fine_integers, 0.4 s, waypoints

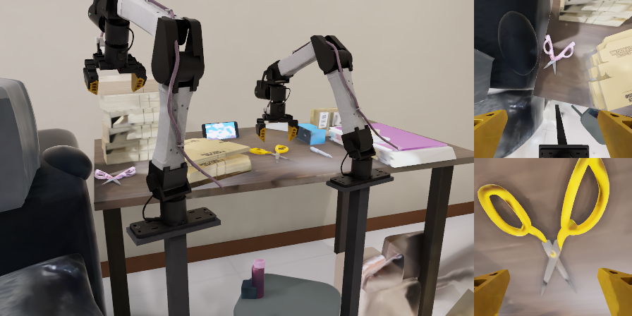R 365 -247 69, -1 3 -100, -35 -94 -2, 94. L 270 356 303, 47 0 -88, 0 -100 0, 94. Camera -859 632 433, 83 -48 -28, -50 -86 -1
36502,-24726,6864,-30668,5464,239,9400,26988,35587,30347,30468,61,7529,9400

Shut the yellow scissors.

36504,-24607,6111,-30737,6467,232,9400,26989,35587,30348,30468,61,7530,9400
